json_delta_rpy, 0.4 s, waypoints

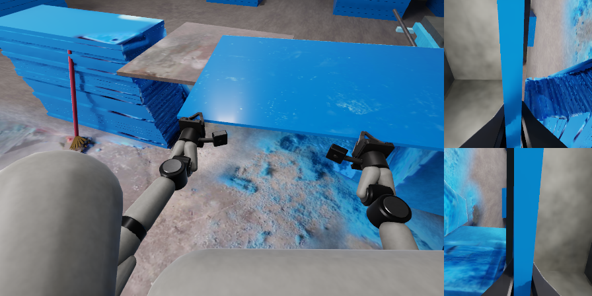R 532 -345 5, 98 -20 -2, 2 1 100, 11. L 627 144 -2, 98 -18 -1, -1 -1 -100, 11. Base. Camera 64 63 449, 68 1 -73, 1 -100 0

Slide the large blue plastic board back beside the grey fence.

{"right": {"position": {"x": -3.6, "y": -1.8, "z": -7.1}, "rotation": {"roll": 0.1, "pitch": 0.5, "yaw": -1.5}, "grip": 0.00}, "left": {"position": {"x": 2.8, "y": -3.1, "z": -7.6}, "rotation": {"roll": -0.2, "pitch": -0.6, "yaw": -1.5}, "grip": 0.00}, "base": {"forward": 0.0, "left": 0.3, "turn_left": -0.1}}
